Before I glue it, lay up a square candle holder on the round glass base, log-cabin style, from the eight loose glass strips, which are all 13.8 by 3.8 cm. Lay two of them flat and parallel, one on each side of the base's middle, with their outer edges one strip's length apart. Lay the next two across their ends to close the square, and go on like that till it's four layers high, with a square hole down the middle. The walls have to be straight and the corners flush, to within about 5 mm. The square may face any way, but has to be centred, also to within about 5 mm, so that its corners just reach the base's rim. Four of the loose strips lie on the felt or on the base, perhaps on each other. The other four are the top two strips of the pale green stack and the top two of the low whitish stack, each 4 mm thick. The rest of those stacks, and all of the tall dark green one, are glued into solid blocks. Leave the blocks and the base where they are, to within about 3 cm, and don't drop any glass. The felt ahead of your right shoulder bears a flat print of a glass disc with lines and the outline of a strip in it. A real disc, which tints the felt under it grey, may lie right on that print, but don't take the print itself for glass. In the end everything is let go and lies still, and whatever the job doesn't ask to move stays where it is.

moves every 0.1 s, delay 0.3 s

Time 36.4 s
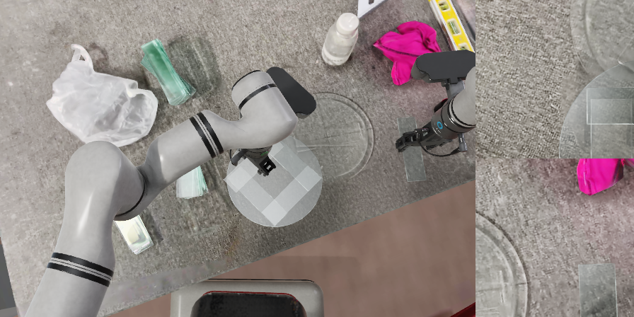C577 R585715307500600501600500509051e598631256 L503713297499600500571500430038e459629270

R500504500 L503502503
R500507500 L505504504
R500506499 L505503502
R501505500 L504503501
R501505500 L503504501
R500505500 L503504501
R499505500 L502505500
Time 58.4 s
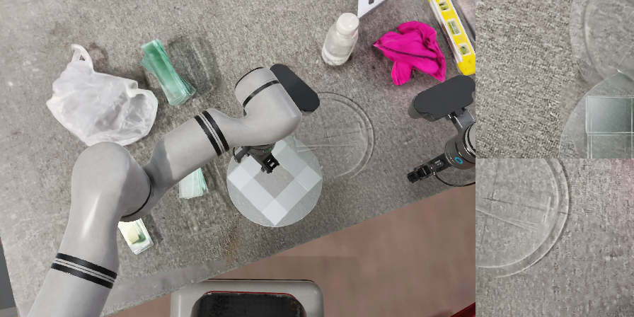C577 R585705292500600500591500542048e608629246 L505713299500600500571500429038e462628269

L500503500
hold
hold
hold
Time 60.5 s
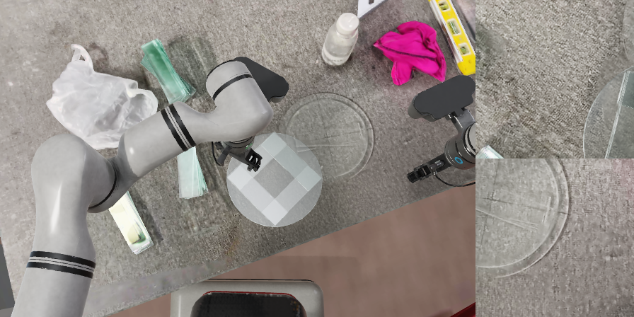C577 R585705292500600500591500542048e608629246 L494707298499600500587501451051e449627272

L475495500500489500500
L476495498500487500500
L475496499500487500500
L481497500500488500500
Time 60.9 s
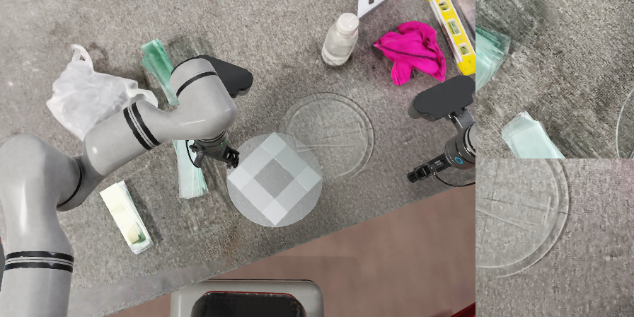C577 R585705292500600500591500542048e608629246 L484705297499600500594500467052e439627272

L484499500500488500500e487507496
L487499499500490500500e489508496
L488501498500492500500
L494500499500495500500
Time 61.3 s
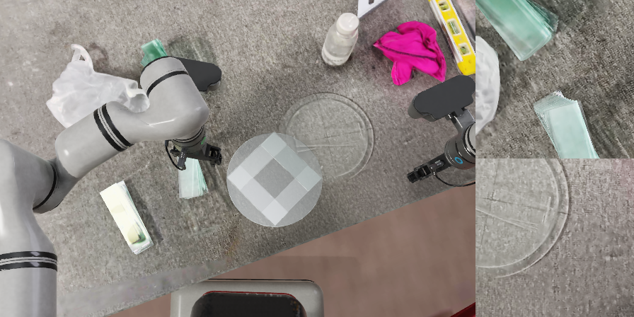C577 R585705292500600500591500542048e608629246 L475703297500600500599500484052e432628271

L495501501501495500500
L496503501501493500500
L495504500500492500500
L495503500500492500500
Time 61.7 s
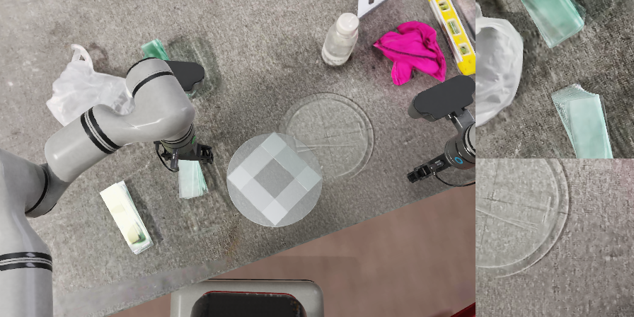C577 R585705292500600500591500542048e608629246 L472703296500600499600500494052e429630270

L495503500500493500500
L497502501500495500500
hold
hold
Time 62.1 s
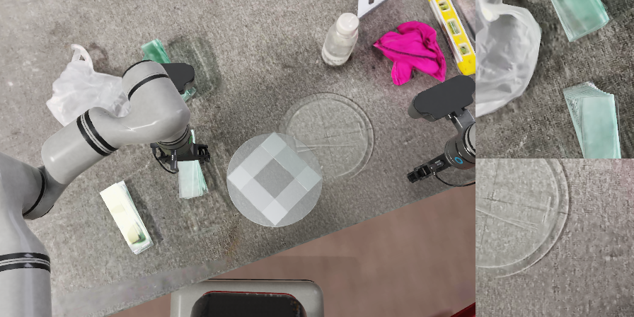C577 R585705292500600500591500542048e608629246 L470705296499600499600501505052e427631269

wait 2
L500503500
L500506500
L499506499
L500505498
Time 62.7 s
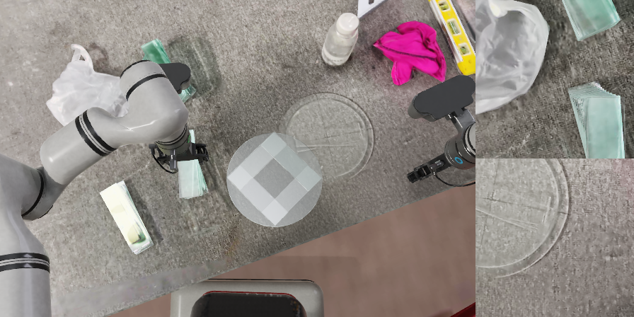C577 R585705292500600500591500542048e608629246 L469705296499600499600501508052e427631269

L500506499
L500506499
L499505499
L499505499
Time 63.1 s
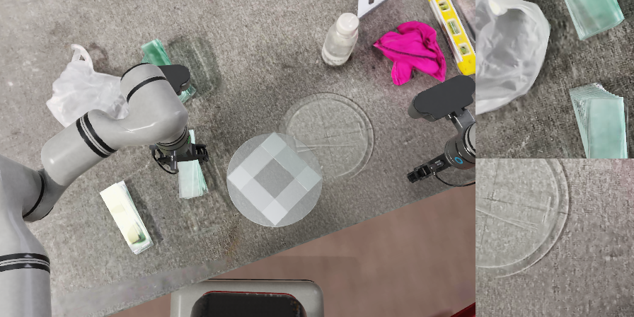C577 R585705292500600500591500542048e608629246 L469707296500600500600500509052e427632269

L500504499
L500502499
hold
hold
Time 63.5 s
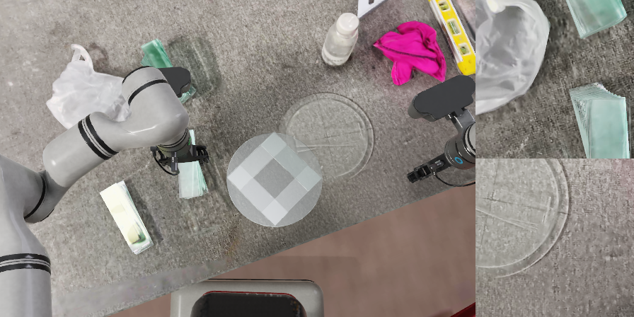C577 R585705292500600500591500542048e608629246 L469709296500600500600500509052e427633269

L499501500500499500477
L499501500500499500477
L500500500500500500484
L500500500500500500492
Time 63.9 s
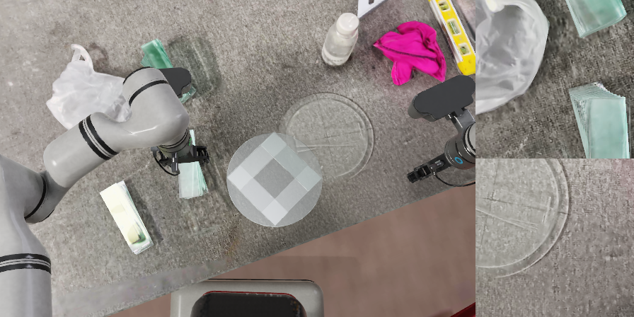C577 R585705292500600500591500542048e608629246 L469709296500600500600500509048e427633269

L500500500500500500492
L500500500500500500491
L502492499
L504484498
L519485495501507500490
L530490492501513500490
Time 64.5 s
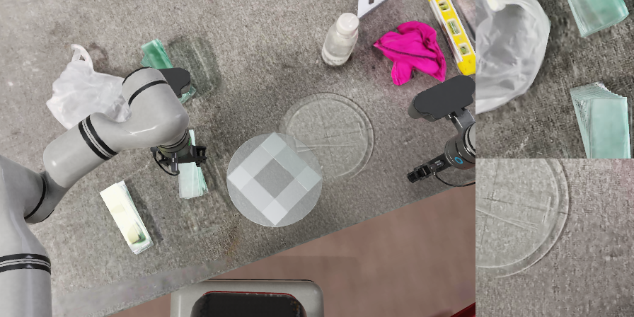C577 R585705292500600500591500542048e608629246 L469709296500600499600501509038e427633269

L531494490500514499490
L530498490499513500490
L532502489499513500490
L537502487500514500490
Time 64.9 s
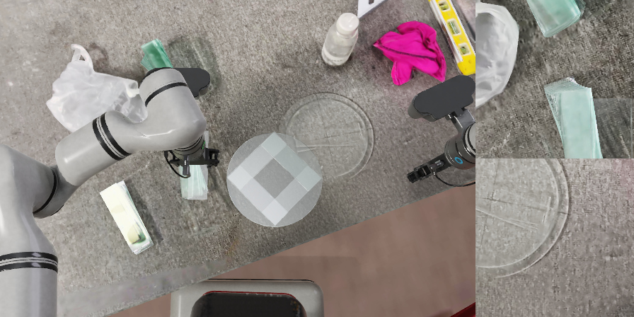C577 R585705292500600500591500542048e608629246 L477704294500600500600500499038e432631270

L536502488500514500490
L537502488500514499490
L536502488500513499490
L536502488500514500490
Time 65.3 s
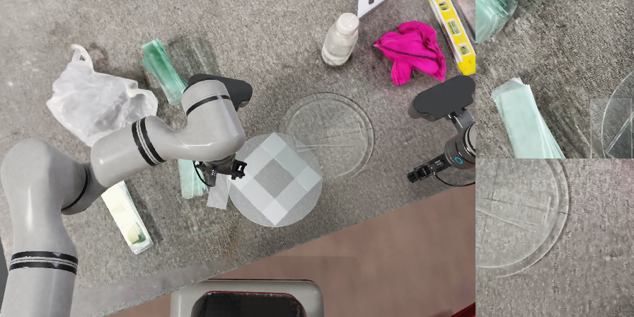C577 R585705292500600500591500542048e608629246 L490705290499600500598501480038e442630272

L536502488500514500490e535501493
L534502488500513500490e533501492
L521502491500508500490
L518502493500508500490
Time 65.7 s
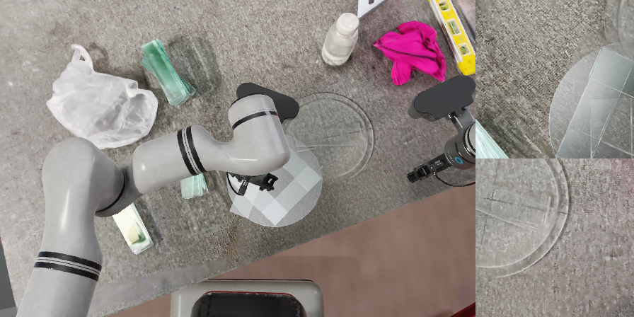C577 R585705292500600500591500542048e608629246 L504706286500600500592500462038e454629271

L518503495500510500490
L520503493500510500490
L515503494500508500490
L511502495500506500490
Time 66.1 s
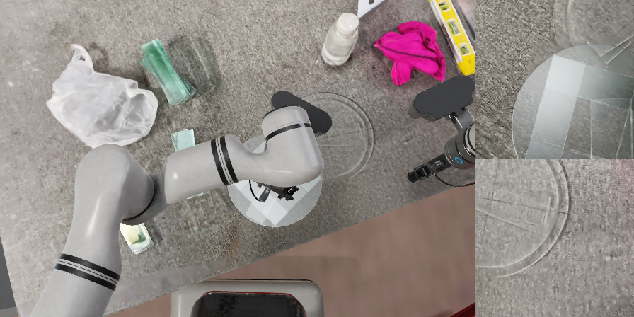C577 R585705292500600500591500542048e608629246 L513707283499600500586500449038e463629269

L508504497500506500490
L506505497500506500490
L505505497500506500490e502495500
L504504498500506500490e502494500
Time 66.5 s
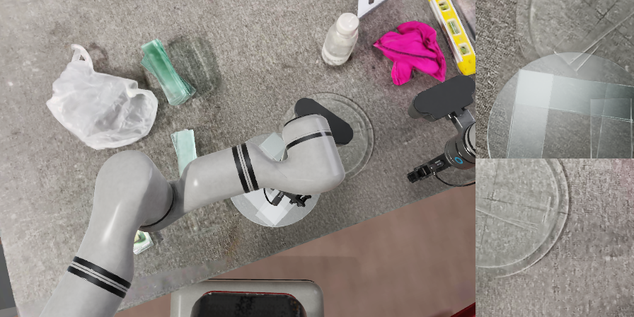C577 R585705292500600500591500542048e608629246 L518708281499600500581501441038e468629267

L505502500500505499490
L504503500500505499490
L504504499500505500490
L503502499
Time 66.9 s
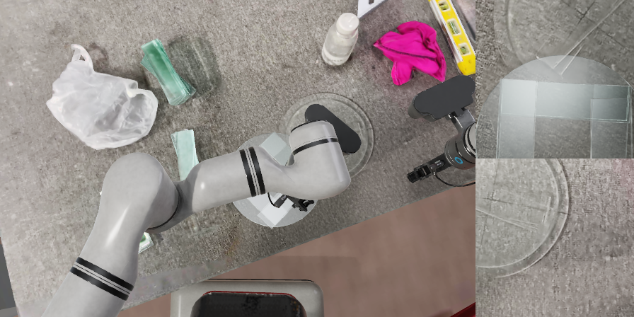C577 R585705292500600500591500542048e608629246 L520710280499600500575501434038e470628266

L502500499
hold
hold
hold
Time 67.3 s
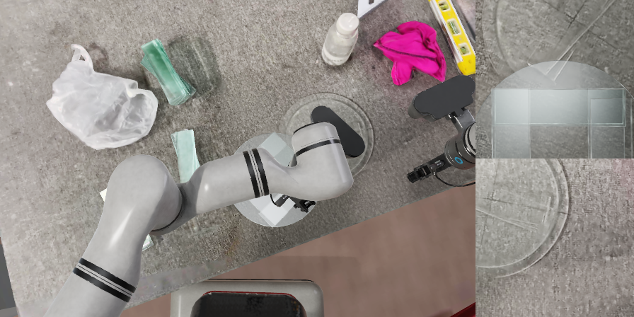C577 R585705292500600500591500542048e608629246 L521711280499600500571501430038e471628265

L503502501
L504504503
L504503502
L503503501
L503504501
L502504501
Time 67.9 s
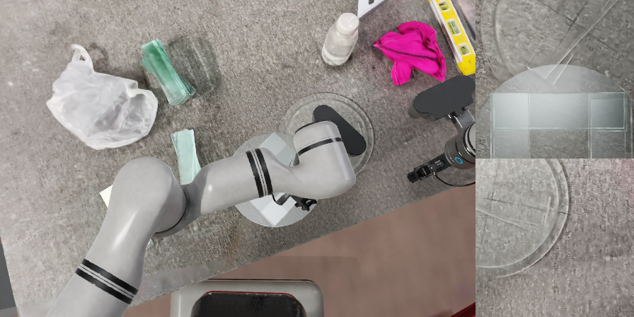C577 R585705292500600500591500542048e608629246 L522712281499600500571501429038e473628265

L501504501
L501505501e500496501
L500505500e499495501
hold
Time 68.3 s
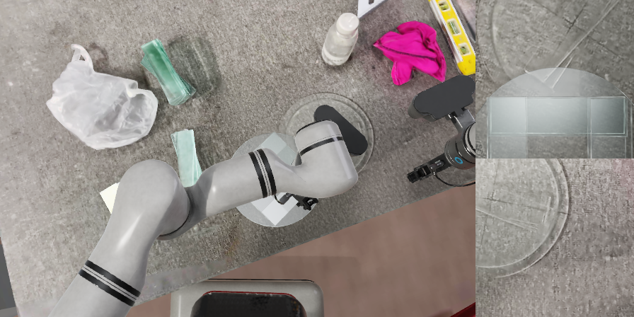C577 R585705292500600500591500542048e608629246 L522713281499600500571501429038e474628264

hold
hold
hold
L500500500500500500514
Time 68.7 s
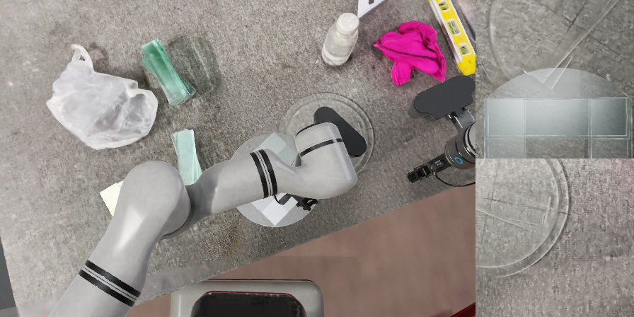C577 R585705292500600500591500542048e608629246 L522715281499600500571501429038e474627264

L500500500500500500511
L500500500500500500508
hold
hold
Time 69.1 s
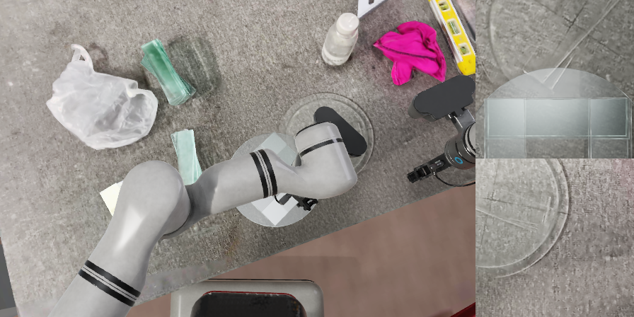C577 R585705292500600500591500542048e608629246 L523715281499600500571501429043e474627264

hold
L500493500
L500486500
L493474500
L486466498
L473461498
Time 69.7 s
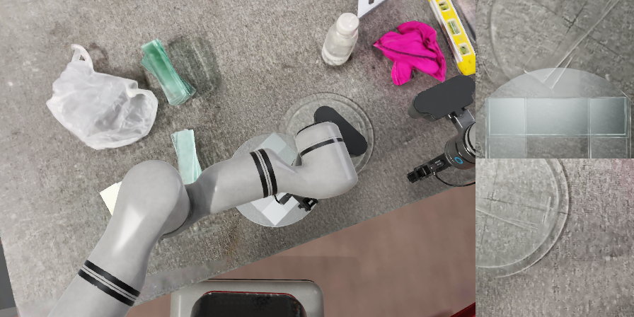C577 R585705292500600500591500542048e608629246 L522714281499600500571501429047e474627264

L464459497
L459459498
L459460498
L465466498
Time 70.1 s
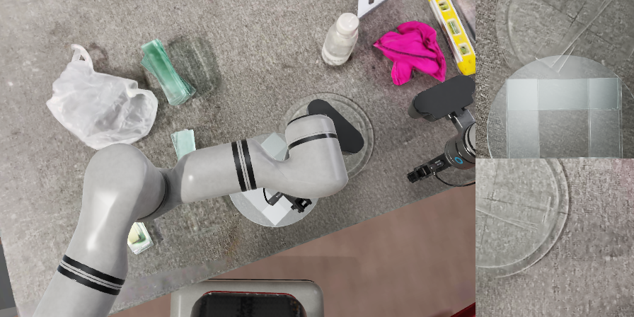C577 R585705292500600500591500542048e608629246 L516700279499600500570500429047e466620269

L471472499
L484485500
L494495502
hold
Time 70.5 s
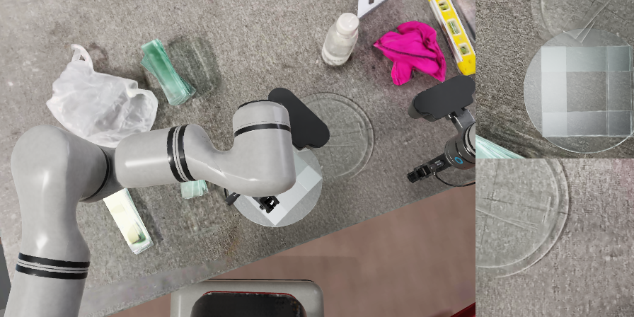C577 R585705292500600500591500542048e608629246 L501685277499600500570501429047e452614272

hold
hold
hold
hold
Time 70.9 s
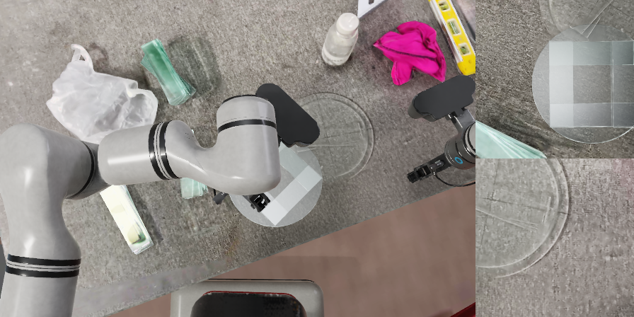C577 R585705292500600500591500542048e608629246 L499682277499600500571501429047e449612273

hold
hold
hold
hold
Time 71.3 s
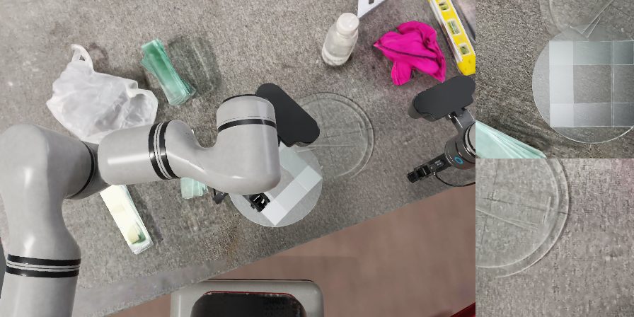C577 R585705292500600500591500542048e608629246 L499682277499600500571501429047e449612273

hold
hold
hold
hold
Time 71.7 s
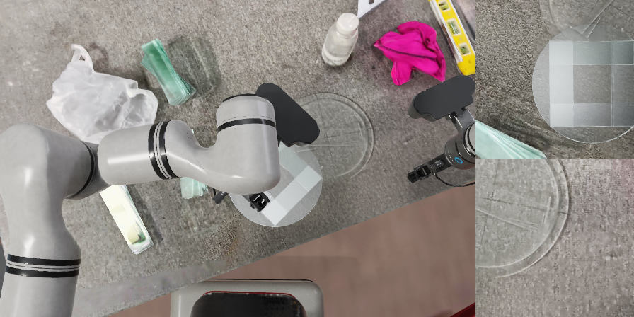C577 R585705292500600500591500542048e608629246 L499682277499600500571501429047e449612273

done
